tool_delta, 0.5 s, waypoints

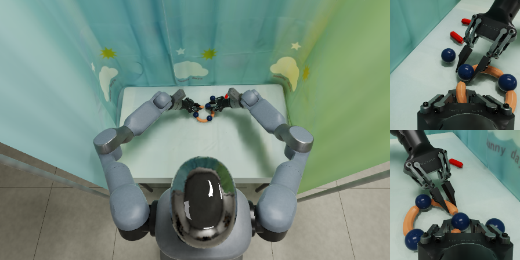R 54 1197 679, -71 66 24, 32 0 95, 34. L 10 1200 672, 66 71 27, 38 0 -93, 19. Camera 1215, -2 92 40, 100 2 0

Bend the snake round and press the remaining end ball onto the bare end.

R503496507501500499466 L502500501500500500481
